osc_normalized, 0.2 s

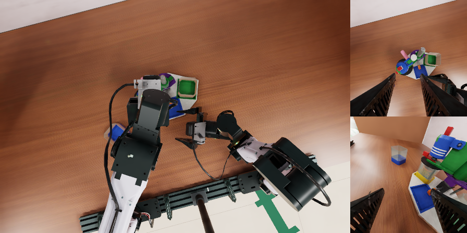R 263 4 66, 36 88 -31, 93 -31 20, 93. L 355 69 234, 56 -9 -83, -24 -97 -6, 50. Camera 263 22 888, 4 -1 -100, -26 -97 0

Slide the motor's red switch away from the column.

[-0.003, -0.002, -0.002, 0.004, -0.012, -0.003, -1.00, -0.023, -0.004, -0.023, -0.024, -0.028, 0.275, -0.08]
